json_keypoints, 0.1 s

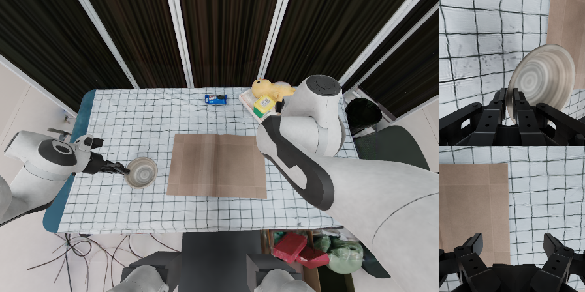R 503 -237 203, 1 -1 -100, -4 -100 1, 75. L 408 363 107, 0 -48 -88, 1 -88 48, 9. Camera 230 -25 842, 38 1 -93, 3 -100 0
{"right": {"points": [501.8, -235.1, 323.2, 504.8, -189.1, 202.7, 501.2, -284.0, 203.8]}, "left": {"points": [408.2, 421.4, 211.9, 408.1, 351.0, 113.7, 407.9, 376.0, 99.9]}}

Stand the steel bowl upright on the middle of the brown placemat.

{"right": {"points": [501.0, -242.0, 335.2, 501.3, -196.0, 214.7, 501.3, -290.7, 215.7]}, "left": {"points": [410.8, 422.3, 210.1, 410.3, 355.8, 109.7, 410.1, 373.3, 100.1]}}
